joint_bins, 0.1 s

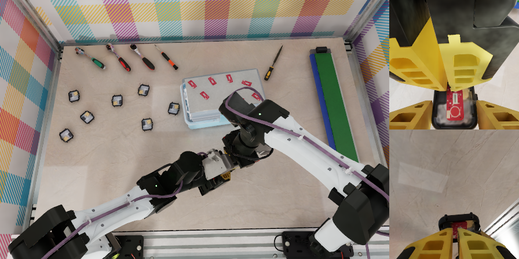R joints 40 102 84 -71 -17 107, 228 -59 128, -17 24 -95, -92 -38 7, 4. L joints -53 83 36 15 12 7, 212 -34 116, 33 -79 -52, -92 -39 0, 37. Camera 28 38 902, 36 1 -93, -2 -100 -2

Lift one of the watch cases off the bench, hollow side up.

128 128 126 130 128 128 7 128 128 128 128 128 128 0
